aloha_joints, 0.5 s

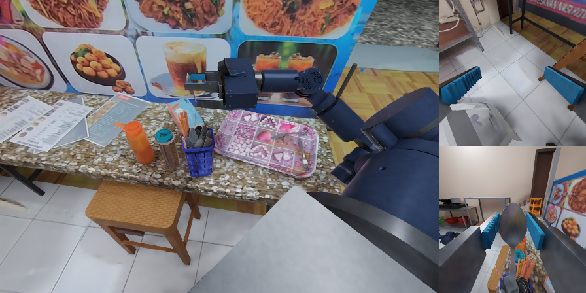R joints 114 -56 82 102 -86 42 -45, 527 -312 384, 66 75 1, 75 -66 -1, 37. L joints -81 -95 98 -77 28 22 -25, 579 421 -158, 75 1 -66, -1 -100 -3, 91. Torso joints 557. Base. Head -42 50. Camera 133 -55 682, 48 -43 -76, -67 -74 -1
[-1.420, -1.660, 1.717, -1.336, 0.487, 0.388, -0.432, 0.99, 1.993, -0.980, 1.427, 1.783, -1.502, 0.741, -0.779, 0.40, 0.557, 0.000, 0.000, 0.000, -0.734, 0.873]

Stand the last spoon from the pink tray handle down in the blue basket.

[-1.420, -1.660, 1.717, -1.336, 0.487, 0.388, -0.432, 0.99, 1.939, -1.028, 1.453, 1.760, -1.484, 0.750, -0.867, 0.00, 0.557, 0.000, 0.000, 0.000, -0.734, 0.873]
